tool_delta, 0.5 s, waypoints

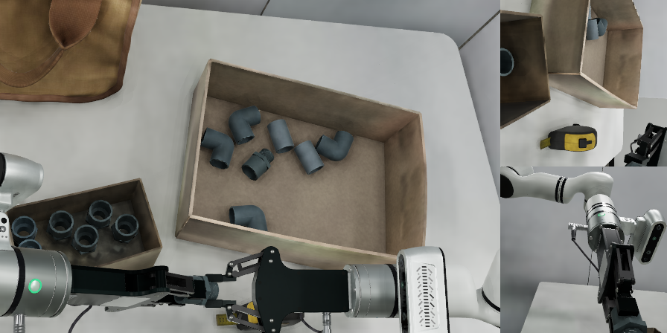R 178 697 166, -99 13 -4, -6 -17 98, 20. L 139 682 158, 89 45 10, 44 -89 5, 26. Camera 855, 27 88 39, 96 -29 0

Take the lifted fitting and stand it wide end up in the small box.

R500501500500500500518 L501500500500500500474
